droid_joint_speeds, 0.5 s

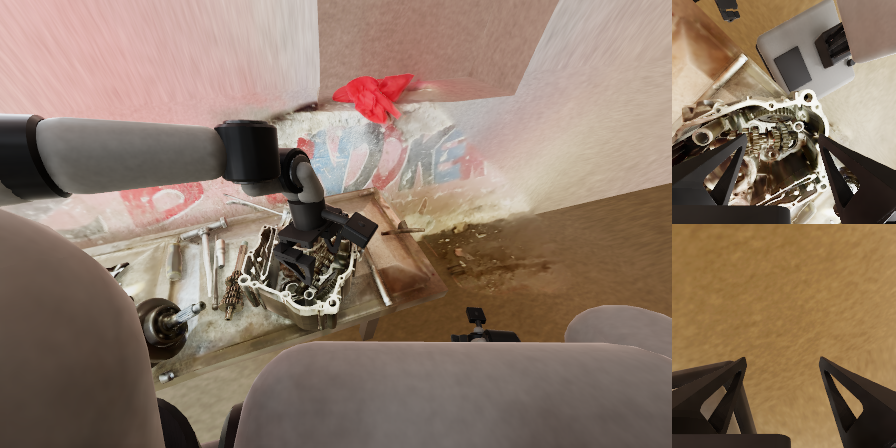R joints 35 21 14 -109 5 56 -2, 290 -358 -269, 24 -20 -95, -14 -98 17, 89. L joints -73 68 -75 -138 7 29 -75, 316 88 154, -24 -14 -96, -87 48 15, 89. Torso joints 291. Base. Camera 65 60 516, 69 0 -72, 0 -100 0

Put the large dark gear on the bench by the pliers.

[0.00, 0.00, 0.00, 0.00, 0.00, 0.00, 0.00, 0.01, -0.10, -0.33, -0.30, 0.09, -0.16, 0.26, 0.15, 0.00, 0.000, 0.000, 0.000, 0.000]
